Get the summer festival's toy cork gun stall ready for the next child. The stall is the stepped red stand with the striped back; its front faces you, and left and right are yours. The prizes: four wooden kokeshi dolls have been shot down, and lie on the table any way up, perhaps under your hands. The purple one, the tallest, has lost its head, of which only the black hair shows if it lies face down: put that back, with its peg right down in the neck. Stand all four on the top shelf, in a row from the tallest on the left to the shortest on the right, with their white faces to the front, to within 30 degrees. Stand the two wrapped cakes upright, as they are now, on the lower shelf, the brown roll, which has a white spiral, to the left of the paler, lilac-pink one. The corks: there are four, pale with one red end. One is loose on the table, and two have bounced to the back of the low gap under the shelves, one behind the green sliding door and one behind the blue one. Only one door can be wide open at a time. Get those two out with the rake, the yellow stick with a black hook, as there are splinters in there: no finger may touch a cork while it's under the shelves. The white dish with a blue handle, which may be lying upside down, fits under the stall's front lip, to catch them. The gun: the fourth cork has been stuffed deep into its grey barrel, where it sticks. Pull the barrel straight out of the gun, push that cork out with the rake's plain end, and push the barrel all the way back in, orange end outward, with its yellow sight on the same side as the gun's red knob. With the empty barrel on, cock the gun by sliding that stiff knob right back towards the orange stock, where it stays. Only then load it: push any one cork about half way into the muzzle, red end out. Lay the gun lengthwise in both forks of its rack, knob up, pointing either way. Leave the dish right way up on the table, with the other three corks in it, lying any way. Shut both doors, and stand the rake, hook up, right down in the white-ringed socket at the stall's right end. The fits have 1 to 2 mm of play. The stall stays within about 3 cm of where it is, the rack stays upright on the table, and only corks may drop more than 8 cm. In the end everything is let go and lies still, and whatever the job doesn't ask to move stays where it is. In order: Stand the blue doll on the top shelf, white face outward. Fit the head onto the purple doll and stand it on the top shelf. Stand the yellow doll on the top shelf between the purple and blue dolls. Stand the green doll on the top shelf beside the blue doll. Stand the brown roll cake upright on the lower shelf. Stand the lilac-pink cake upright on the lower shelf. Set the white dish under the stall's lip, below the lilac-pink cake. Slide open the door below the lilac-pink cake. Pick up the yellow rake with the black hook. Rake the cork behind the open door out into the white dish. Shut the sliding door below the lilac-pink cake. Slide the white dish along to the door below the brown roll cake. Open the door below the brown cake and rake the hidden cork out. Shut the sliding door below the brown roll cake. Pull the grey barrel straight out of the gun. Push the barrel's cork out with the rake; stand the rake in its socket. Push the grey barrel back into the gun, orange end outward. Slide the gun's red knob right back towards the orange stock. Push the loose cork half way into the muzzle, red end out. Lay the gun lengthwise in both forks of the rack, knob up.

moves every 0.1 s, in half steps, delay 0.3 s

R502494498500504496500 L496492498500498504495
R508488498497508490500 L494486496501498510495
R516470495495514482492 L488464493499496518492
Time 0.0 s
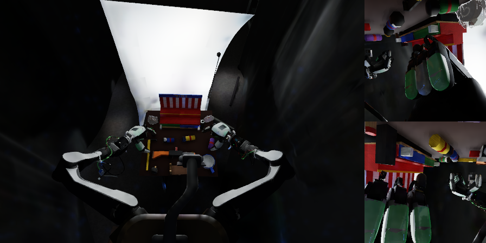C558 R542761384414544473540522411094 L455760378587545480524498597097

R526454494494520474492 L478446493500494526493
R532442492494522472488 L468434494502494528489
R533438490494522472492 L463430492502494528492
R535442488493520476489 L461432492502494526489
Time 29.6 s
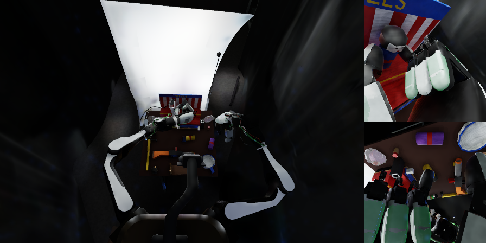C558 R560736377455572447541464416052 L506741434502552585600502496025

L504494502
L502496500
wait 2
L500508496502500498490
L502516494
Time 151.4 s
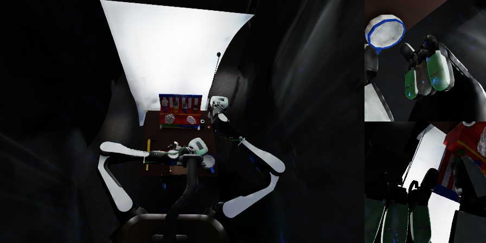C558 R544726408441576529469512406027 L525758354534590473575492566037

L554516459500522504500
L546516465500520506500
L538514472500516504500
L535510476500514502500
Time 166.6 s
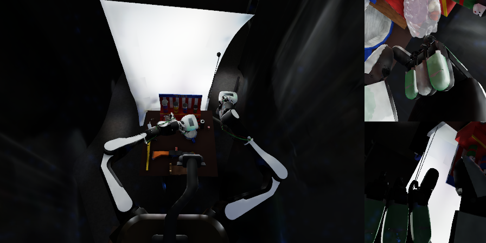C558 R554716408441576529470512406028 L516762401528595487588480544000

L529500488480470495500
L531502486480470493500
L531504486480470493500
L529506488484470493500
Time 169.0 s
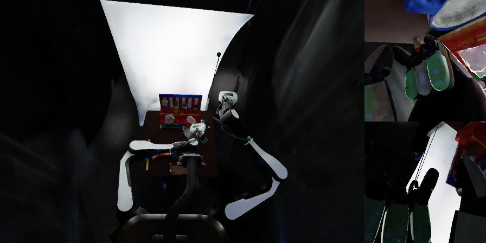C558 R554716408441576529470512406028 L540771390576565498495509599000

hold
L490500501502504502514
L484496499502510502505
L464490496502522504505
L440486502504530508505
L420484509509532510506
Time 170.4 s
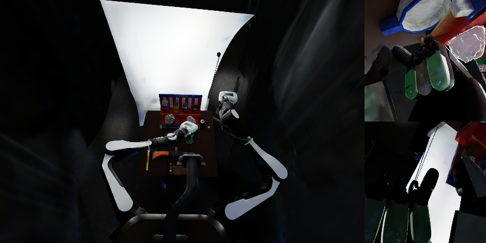C558 R554716408441576529470512406028 L518767386558576471543501590004

L410490501517530513509
L412490499515530511510
L412492497515532511508
L408496498517532513510
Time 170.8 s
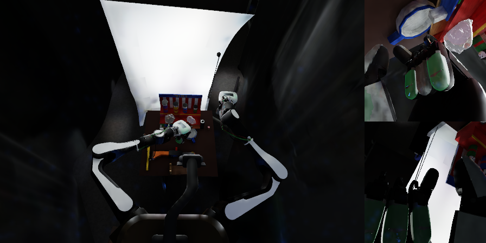C558 R554716408441576529470512406028 L504765386544584468564496577010

L406496500517530511508
L408498498515530509509
L408500498515530511508
L436500500508516508507
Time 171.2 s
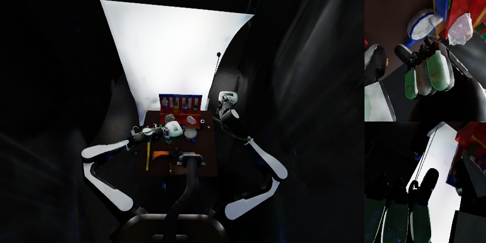C558 R554716408441576529470512406028 L490764384529590469581494558016

L438500500508518508508
L428500498515526509507
L444502495508520506506
L434504498506518506508
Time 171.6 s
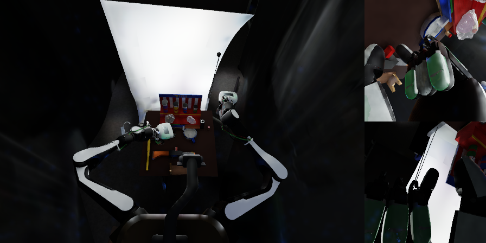C558 R554716408441576529470512406028 L476764384519594473591494542021

L430504498510524507508
L440504496508518506506
L446504499506514506508
L454504497504514506507
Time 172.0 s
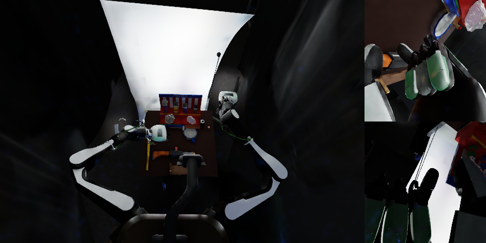C558 R554716408441576529470512406028 L466765383510597477597496525025

L458502499504514504506
L464502498504510504505
L470502500502508504500
L476502499502506502500
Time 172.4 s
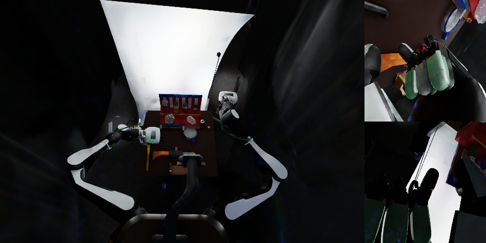C558 R554716408441576529470512406028 L457766382505598481599498513029

L480502501502506502505
L480502497502506502505
L480502499502506502500
L480502499502506502500
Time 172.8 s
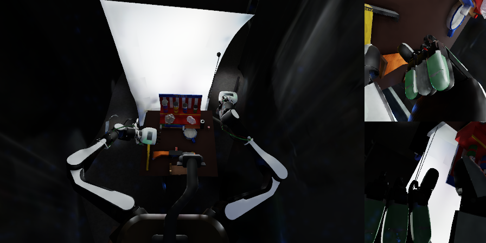C558 R554716408441576529470512406028 L453766382502598483600499508030

L486500501
L492500500
L496500500
L496500500
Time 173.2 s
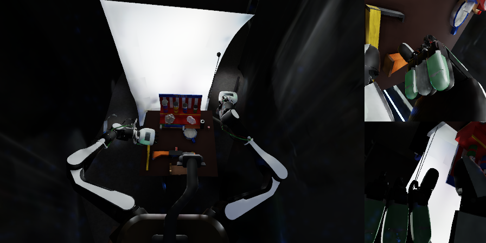C558 R554716408441576529470512406028 L450767382501599484600500503031

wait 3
L498508500
L498518498
L500530496
L502536496
L506536496
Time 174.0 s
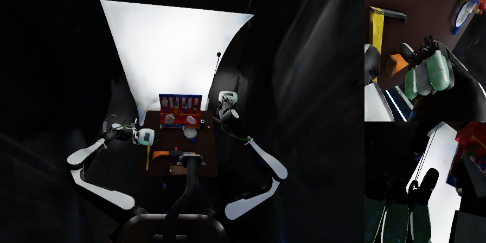C558 R554716408441576529470512406028 L449767382500599485600500503031

L508532496
L506518498
L504514500
L504514500
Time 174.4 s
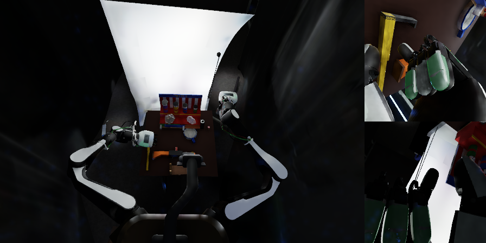C558 R554716408441576529470512406028 L448773381500599485600501503031

L504518498
L506520498
L506518500
L506512500498498498491
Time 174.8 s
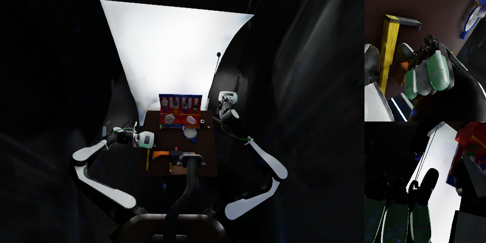C558 R554716408441576529470512406028 L448776381500599485600501504031

L506506500498498498491
L504506500500500500482
L504506498500500500485
L504504500500500500479
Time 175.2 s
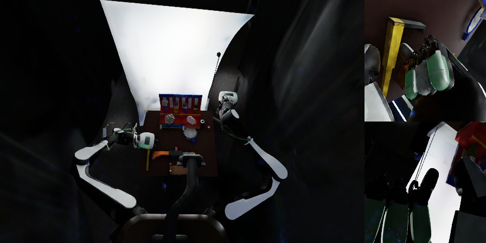C558 R554716408441576529470512406028 L448778381500599484600500504030

L504502500500500500485
L504502500500500500490
L504500500500500500490
L504500500500500500490
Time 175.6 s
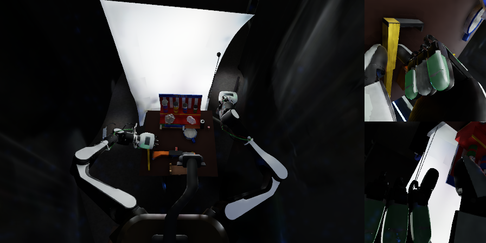C558 R554716408441576529470512406028 L448779381500599485600501504014

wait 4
R496504496502496498500 L502480502
R491506490504492496500 L502460500
R485510483506486492500 L512436503
R478516475507480488500 L514422507500500498490
R480516475507480488500 L519424509
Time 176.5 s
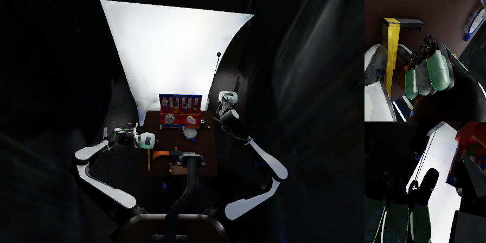C558 R554715408441576529470513405028 L448778381499599484600502504014

R480518473507480490500 L537436514502500500490
R482518473507480488500 L555448513
R480520471507478488500 L569450516502502500490
R487512481504486492500 L551468507
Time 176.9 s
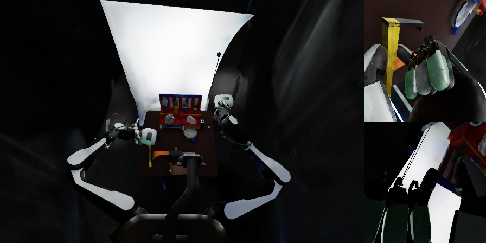C558 R550718404443578525484519403028 L452765381499598482600502504014

R487514479504486492500 L559478508500506498490
R480516475505480490500 L567484508496504500490
R478520469505478490500 L583480513496504500490
R485514479504486494500 L563484508
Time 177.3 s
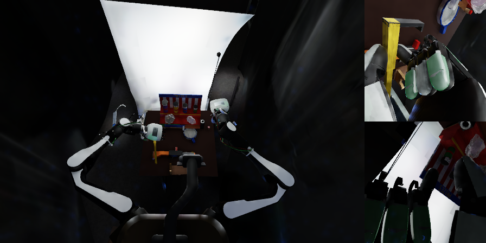C558 R546720400445581522497524403028 L460758384498598482600503505014

R487514481504486492500 L563498508500504500490
R480516475503480490500 L569508508496502502490
R476520469503476490500 L579512511496502504490
R485512479502484494500 L562506504
